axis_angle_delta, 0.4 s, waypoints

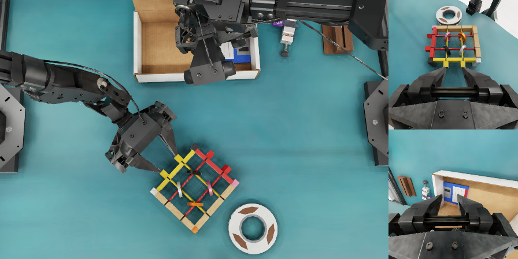R 152 -70 88, 1 -39 -92, -3 92 -39, 36. L -73 65 38, -53 -55 -65, -73 69 0, 41. Camera -166 4 766, 21 0 -98, -2 -100 0

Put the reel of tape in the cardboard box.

right position: -16.1 -5.6 0.3; rotation: 0.87 0.09 0.49 12.7; gripper: 3.6
left position: 0.0 0.0 0.0; gripper: 4.1
